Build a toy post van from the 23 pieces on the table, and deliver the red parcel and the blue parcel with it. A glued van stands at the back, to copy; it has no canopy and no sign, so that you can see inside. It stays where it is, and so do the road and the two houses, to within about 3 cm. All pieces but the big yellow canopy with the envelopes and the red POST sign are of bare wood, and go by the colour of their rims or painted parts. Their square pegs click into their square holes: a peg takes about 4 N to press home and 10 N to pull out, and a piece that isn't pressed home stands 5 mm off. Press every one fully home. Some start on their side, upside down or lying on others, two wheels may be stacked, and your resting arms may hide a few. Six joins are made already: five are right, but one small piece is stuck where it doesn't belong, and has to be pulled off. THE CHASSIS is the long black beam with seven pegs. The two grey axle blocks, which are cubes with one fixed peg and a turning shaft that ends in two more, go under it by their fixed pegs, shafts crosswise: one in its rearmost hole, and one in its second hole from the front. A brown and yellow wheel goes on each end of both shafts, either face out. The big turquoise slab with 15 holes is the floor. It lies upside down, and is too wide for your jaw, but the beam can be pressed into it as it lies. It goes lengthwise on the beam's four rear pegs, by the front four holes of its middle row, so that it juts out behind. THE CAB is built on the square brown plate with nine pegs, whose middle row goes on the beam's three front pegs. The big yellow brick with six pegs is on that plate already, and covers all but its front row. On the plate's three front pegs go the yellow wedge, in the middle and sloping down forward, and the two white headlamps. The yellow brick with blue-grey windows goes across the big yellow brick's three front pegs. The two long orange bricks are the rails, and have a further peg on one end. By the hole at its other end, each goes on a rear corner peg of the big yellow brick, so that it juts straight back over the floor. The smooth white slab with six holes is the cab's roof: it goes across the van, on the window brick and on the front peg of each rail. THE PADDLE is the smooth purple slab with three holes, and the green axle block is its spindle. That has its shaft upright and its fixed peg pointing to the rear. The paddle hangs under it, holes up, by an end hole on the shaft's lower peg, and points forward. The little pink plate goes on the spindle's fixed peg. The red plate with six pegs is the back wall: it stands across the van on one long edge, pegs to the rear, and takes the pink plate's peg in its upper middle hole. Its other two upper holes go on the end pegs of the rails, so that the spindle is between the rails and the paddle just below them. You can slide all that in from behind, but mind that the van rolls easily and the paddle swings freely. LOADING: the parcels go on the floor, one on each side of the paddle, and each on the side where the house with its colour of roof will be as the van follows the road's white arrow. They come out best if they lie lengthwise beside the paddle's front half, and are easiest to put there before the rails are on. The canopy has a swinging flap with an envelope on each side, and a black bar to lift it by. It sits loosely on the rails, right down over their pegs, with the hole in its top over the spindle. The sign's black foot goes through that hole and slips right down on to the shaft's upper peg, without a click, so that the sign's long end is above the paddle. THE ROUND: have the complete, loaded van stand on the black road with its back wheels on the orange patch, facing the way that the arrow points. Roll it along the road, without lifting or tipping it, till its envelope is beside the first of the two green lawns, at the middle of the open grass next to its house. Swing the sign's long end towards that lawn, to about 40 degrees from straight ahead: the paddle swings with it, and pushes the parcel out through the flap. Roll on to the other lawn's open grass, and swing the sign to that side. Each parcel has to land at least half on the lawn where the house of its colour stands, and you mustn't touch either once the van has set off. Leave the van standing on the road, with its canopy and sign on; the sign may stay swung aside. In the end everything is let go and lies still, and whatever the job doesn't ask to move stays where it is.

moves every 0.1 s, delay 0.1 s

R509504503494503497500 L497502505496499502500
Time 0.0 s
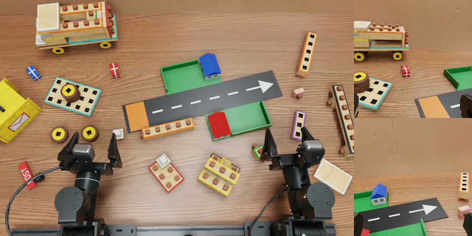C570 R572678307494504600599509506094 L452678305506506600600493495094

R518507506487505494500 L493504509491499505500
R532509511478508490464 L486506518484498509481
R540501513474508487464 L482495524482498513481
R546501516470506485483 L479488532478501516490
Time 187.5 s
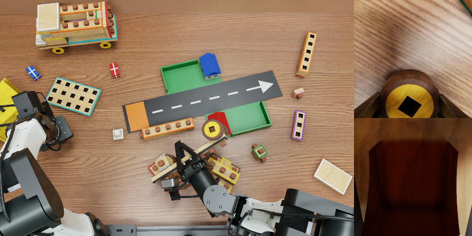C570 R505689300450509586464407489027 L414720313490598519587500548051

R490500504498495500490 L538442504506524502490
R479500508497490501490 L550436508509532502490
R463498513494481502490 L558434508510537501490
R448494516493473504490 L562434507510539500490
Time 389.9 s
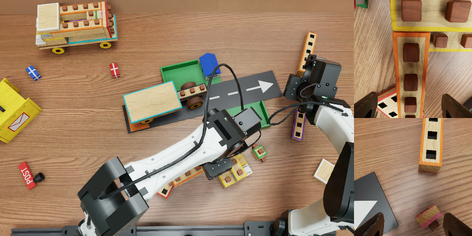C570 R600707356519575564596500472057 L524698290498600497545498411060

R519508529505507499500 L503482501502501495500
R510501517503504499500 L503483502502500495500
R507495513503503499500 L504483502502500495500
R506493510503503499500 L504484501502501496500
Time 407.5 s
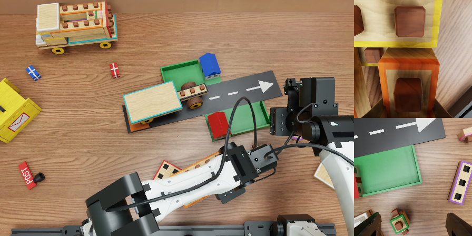C570 R572683316500591541600499502061 L532706275499600500545500411031

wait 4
L501501500
L501501501
L501501500
hold
hold
hold
L500501500
L500502500
L500502500
L500503500
L500504500
L499504499
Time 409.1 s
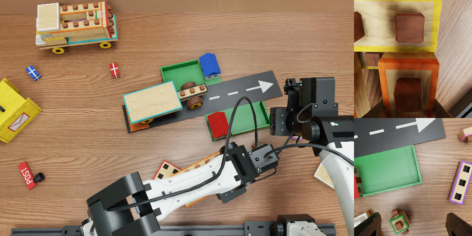C570 R572683316500591541600499502061 L533706276500600500545500411031

L498505499
L497506499
L496506498
L495506498
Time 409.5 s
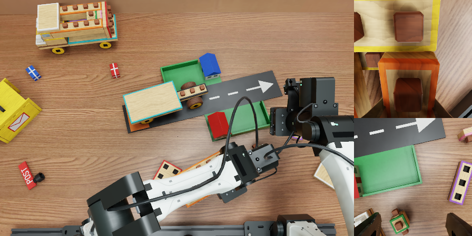C570 R572683316500591541600499502062 L534706276501600500546500411031

L494506498
L494506498
L494506498
L494506497
L494504498
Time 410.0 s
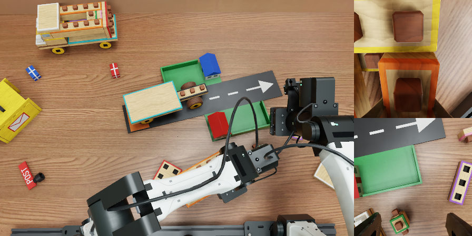C570 R572683316500591541600499502062 L534707276502600500546500411031

L494503498
L495501499
L497500499
L498500500
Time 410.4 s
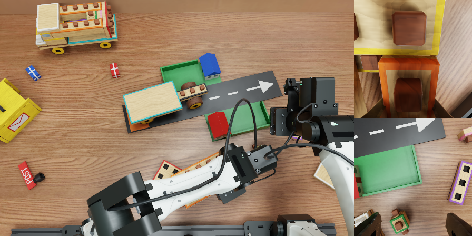C570 R572683316500591541600499502062 L533708276501600500546500411031

hold
L496509499500501503490
L493519498500501505490
L490526496499501507490
L485531495498501510490
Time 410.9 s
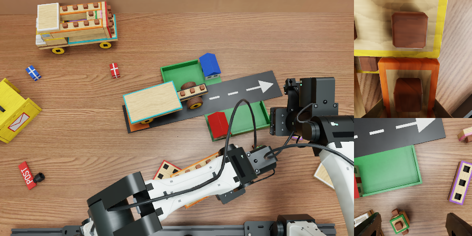C570 R572683316500591541600499502062 L533709276501600500545500411031

L485529494497501510490
L486527494497501510490
L485527495497500510490
L486527495497500510490
L486527494497500510490
L490520496498501507490
L494512498499501505490
L497507499500500503490
L500502501501500501490
hold
L500502500
L500502501
L500502501
L500502501
L500502501
L500502501
L500502501
L500502501
L500502501
L500502501
L500502501
hold
L500501500
L500501500500500500490
L500501501500500500531
L500501500500500500531
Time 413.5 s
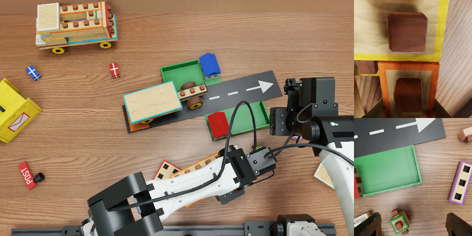C570 R572683316500591541600499502062 L533709276500600501545501411036

L500501500500500500524
hold
hold
hold
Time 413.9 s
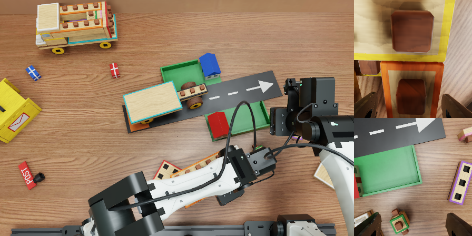C570 R572683316500591541600499502062 L532710276499600502545502411060

R508511498504503500500 L500491498
R517521495508507500500 L501483498
R530538487511512500494 L502475499
R540547484514516500494 L508467502500500495500
R543553480514517499500 L513462503501500493500
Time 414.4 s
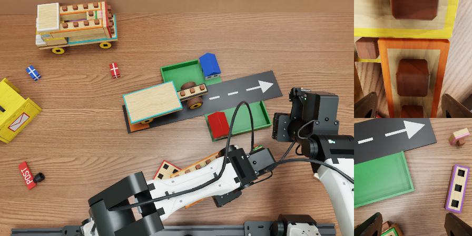C570 R580692315505582556600500491057 L529708275494600499545502410060

R541554479513516498500 L513460503502500493500
R534548485509513498500 L512455504502500492500
R527544490506510498500 L512451503502500492500
R516533497502505500500 L512459503502500491500
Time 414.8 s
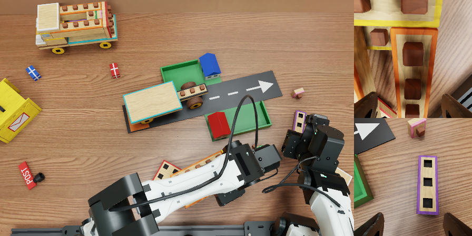C570 R593707312519570569596499473056 L530700275492600499544502410060

R509528498497502501500 L512469503502500491500
R503516499497501501500 L509478502502500492500
R501509498 L508481502502500493500
R501506497 L508481502502500493500
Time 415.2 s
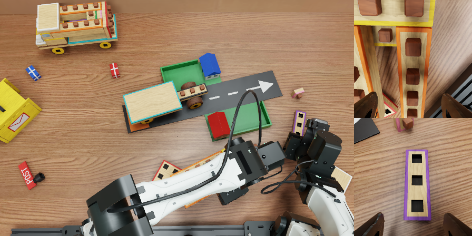C570 R595712312521570568596500472056 L531697275494600499545502410060

R501505497 L508481502502500493500
R501505497 L507483501501500494500
R501504498 L504488501501500496500
R501502499 L501495500
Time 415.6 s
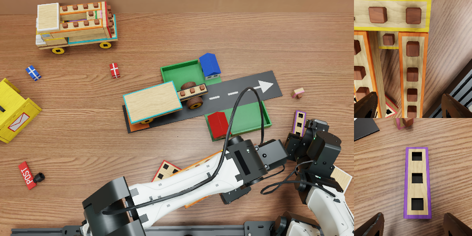C570 R595713312520571567596500472056 L533692276500600502545502411060

R502501499
hold
hold
hold
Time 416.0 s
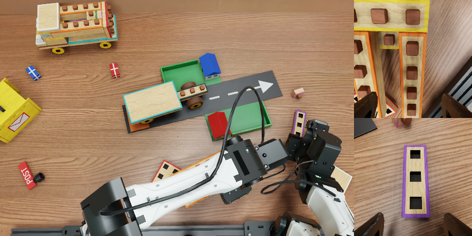C570 R595713311521571567596500471056 L532692276500600502545501411060

hold
R502505506
R504509511500499500500
R503510508
R502507509
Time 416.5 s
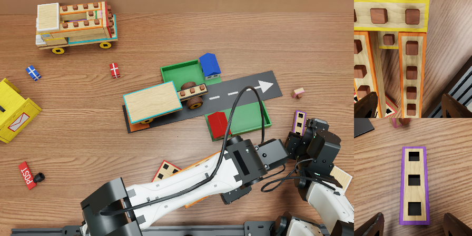C570 R596717313521572566596499471056 L532692276500600501545501411060

R502504511
R502504512
R502502512
R502499511
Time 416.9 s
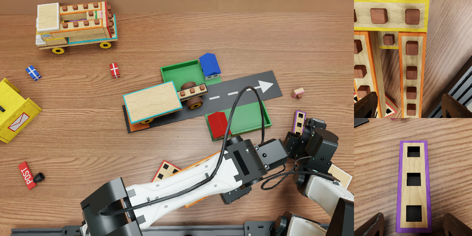C570 R597720314520573565596499471056 L532692276500600501545501411060

R503497513
R503496515503499499500
R503497516503499499500
R503496514
